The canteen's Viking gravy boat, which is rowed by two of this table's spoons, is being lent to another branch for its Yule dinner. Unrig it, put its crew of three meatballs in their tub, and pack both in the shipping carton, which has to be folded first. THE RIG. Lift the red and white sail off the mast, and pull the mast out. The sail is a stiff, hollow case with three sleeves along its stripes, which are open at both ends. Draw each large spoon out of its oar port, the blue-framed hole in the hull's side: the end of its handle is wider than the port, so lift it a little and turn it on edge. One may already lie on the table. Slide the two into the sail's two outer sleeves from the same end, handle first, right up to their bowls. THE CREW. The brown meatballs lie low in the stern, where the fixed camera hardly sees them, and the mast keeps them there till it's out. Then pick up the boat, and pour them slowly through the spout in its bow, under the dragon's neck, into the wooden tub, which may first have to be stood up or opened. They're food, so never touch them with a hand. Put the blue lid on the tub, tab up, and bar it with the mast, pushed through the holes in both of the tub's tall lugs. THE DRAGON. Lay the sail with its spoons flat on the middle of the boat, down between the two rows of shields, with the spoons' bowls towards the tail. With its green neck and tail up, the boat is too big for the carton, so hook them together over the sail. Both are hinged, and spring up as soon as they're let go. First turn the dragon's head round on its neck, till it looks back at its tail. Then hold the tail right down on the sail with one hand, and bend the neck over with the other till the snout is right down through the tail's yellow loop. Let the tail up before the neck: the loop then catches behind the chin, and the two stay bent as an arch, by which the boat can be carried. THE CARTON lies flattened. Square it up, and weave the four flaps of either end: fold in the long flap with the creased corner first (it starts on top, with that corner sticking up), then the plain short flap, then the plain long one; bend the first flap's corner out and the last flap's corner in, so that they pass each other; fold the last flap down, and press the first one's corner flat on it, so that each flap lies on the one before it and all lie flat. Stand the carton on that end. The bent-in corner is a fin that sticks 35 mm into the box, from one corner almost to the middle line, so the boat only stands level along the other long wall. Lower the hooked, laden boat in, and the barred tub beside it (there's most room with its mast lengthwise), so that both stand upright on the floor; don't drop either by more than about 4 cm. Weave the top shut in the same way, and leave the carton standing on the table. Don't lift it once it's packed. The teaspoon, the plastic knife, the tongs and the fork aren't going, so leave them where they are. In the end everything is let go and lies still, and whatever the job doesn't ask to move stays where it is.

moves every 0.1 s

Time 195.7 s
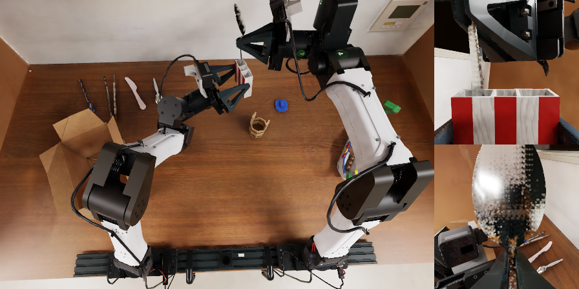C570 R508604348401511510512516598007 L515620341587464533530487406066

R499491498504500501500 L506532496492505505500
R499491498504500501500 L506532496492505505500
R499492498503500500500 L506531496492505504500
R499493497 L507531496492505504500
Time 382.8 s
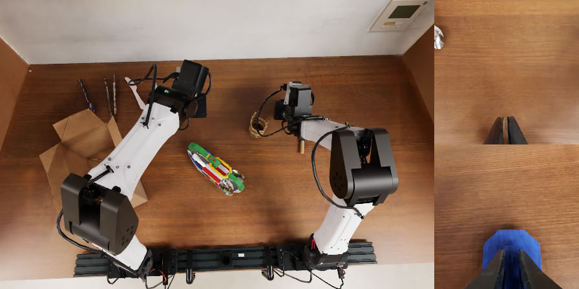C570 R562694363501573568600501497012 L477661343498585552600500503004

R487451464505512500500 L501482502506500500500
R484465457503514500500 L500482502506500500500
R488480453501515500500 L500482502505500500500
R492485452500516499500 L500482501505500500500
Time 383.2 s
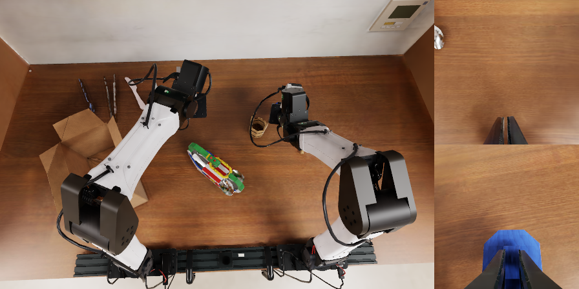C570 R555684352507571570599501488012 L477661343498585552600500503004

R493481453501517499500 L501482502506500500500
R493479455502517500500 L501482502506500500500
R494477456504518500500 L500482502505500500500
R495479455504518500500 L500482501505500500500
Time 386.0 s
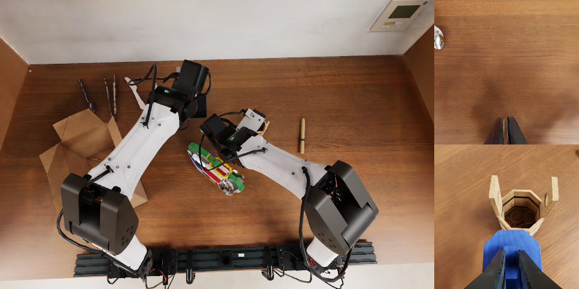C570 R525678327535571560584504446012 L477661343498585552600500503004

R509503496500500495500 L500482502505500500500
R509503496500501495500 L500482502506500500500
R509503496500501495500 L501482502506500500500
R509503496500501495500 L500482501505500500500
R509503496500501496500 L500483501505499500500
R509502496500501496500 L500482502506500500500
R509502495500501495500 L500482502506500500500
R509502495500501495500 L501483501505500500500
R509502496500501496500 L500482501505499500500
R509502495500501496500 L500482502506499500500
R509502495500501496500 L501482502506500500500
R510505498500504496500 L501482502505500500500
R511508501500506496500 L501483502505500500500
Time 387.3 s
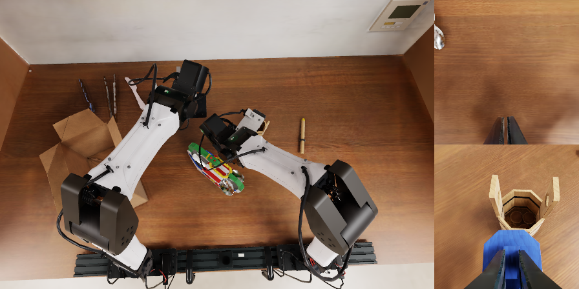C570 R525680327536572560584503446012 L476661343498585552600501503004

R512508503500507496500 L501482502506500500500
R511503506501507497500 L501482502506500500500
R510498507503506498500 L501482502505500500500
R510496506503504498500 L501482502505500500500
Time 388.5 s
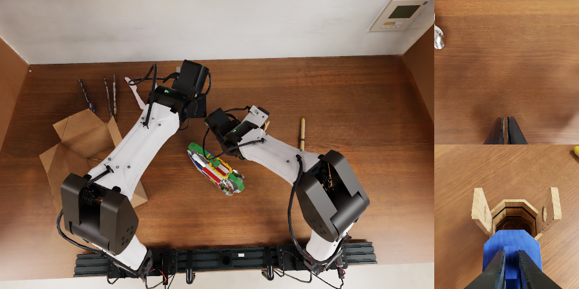C570 R529683331540572556581501441012 L476661343498585552600501503004

R504497500501501497500 L501482502506500500500
R505497500501501497500 L501482502506500500500
R505497500501501497500 L501482502506500500500
R505497499501501497500 L500484501505499500500
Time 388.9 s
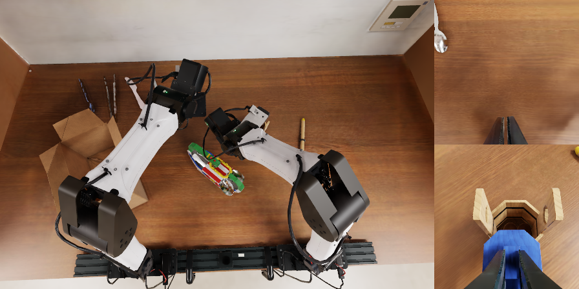C570 R529683332540572557581501441012 L476658343498584554600501504004

R505497499501501497500 L499490501503499500500
R505497499501501497500 L500496501
R505497499501501497500 L501498501
R505497499501501497500 L502498501
R505497499501501497500 L502498501
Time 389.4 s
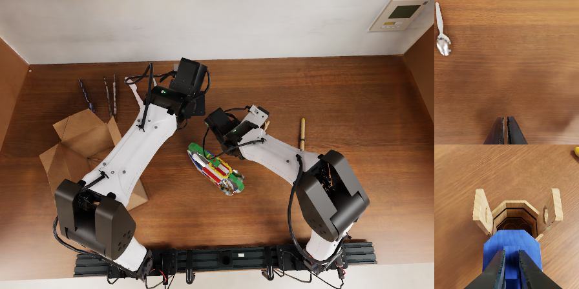C570 R529683332541572557581501441012 L475657343497583556600501504004

R504497500 L502498501
R503497500 L502498501
R502498500 L502498501
R501499500 L502498501
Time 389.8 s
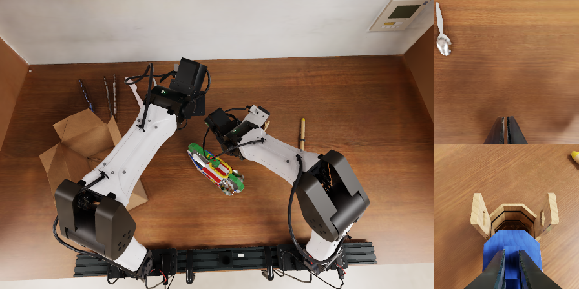C570 R530682332542570557580500440012 L476657343497583556600501504004

L502498501
L501498501
L501498501
L501498501
R502499500 L501499501
R502500501500499501500
R503500501 L500499501
R504501500498499501500
R502501499
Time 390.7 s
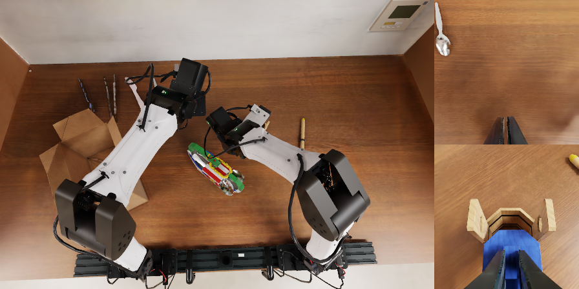C570 R531682332543570557580500440012 L476657343497583556600501504004

hold
R499501498 L500499501
R499501498
R499500498
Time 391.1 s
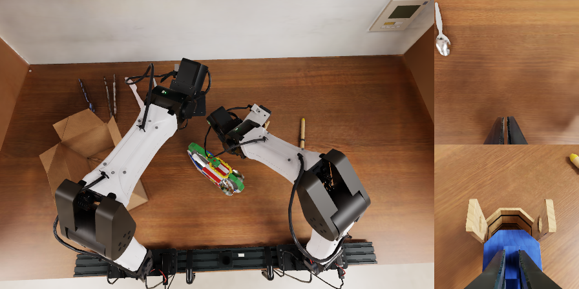C570 R531682332542571556580499441012 L476657343497583556600501504004

hold
hold
R501499498
R501499498
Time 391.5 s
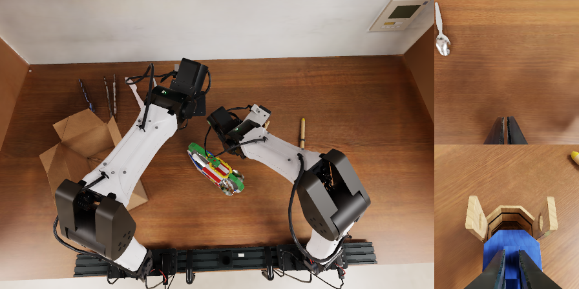C570 R531683332542572556581499441012 L476657343497583556600501504004

R501498499
R500497500
R500497500
R500497500
R501497501
R502497503
R503498504
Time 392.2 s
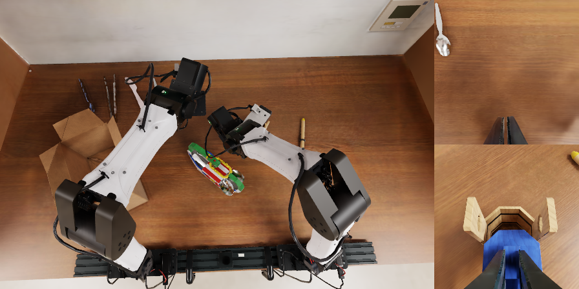C570 R532683332542572556581499441012 L476656343497583556600501504004

R503498504
R504498504
R504499504
R505499505
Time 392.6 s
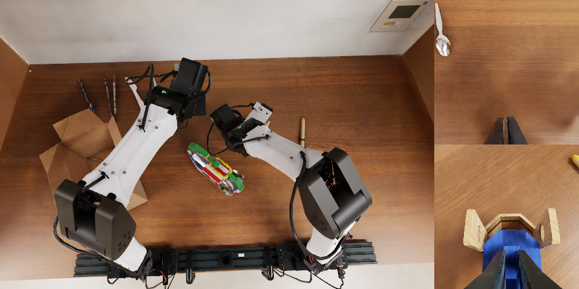C570 R533683334541572556580500441012 L476656343497583556600501504004

R505500505
R505500505
R505501505
R504501505
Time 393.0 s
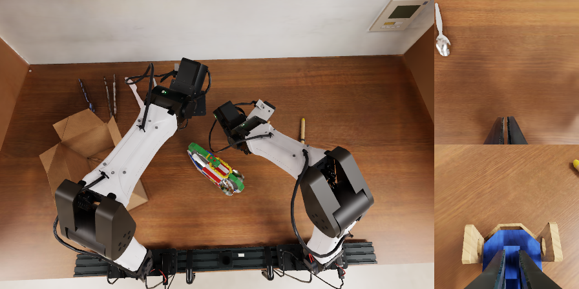C570 R535683336541572556580500441012 L476656343497583556600501504004

R504502506
R503502504
R502502502
R500502501
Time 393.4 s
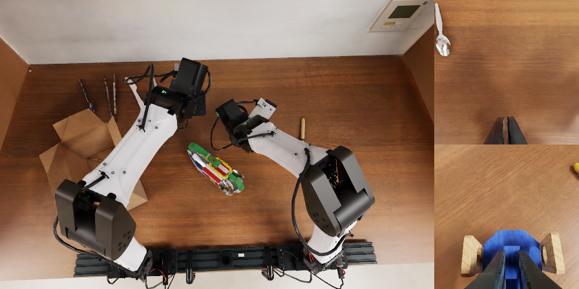C570 R536683337541572556581500441012 L476656343497583556600501504004

R500502501
R500502501
R500502501
R500502501
R500502501
R500502500
R500502500
R500502500
R500502500
R500502500
R500504500
R500505501
R501507500
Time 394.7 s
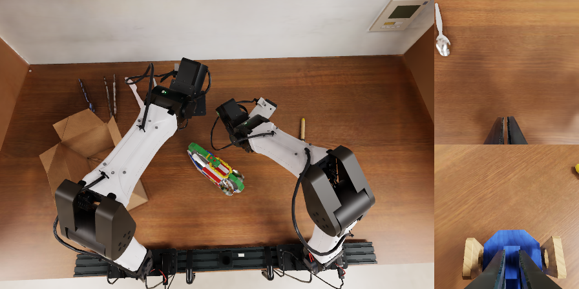C570 R535682338541571557581501441012 L476656343497583556600501504004

R501509499
R501511498
R501514497
R501513497
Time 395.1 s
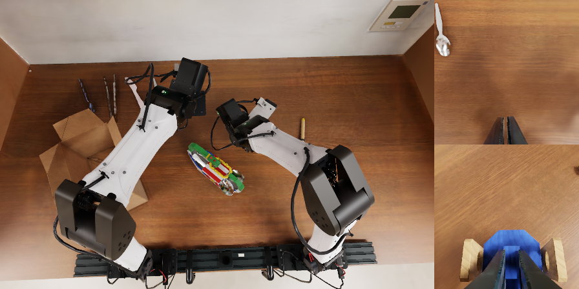C570 R535683338540571558581502441012 L476656343497583556600501504004

R502511496
R502509497
R501508497
R502508497
R501508497
R501508497
R501508497
R501508497
R501508497
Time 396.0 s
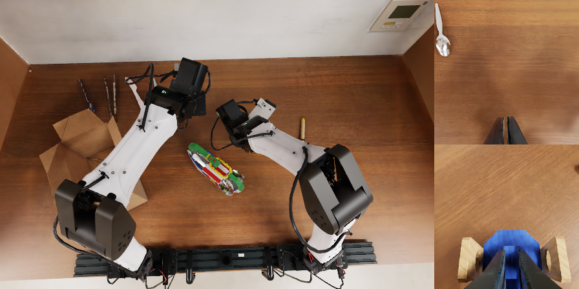C570 R535684338541571557581501441012 L476656343497583556600501504004

R501507497
R501504497
R501503498
R500502498
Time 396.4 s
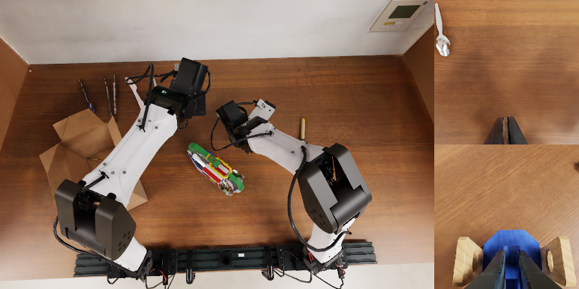C570 R536685338541571557581501441012 L476656343497583556600501504004

R500502499
R500502499
R500502499
R500502499
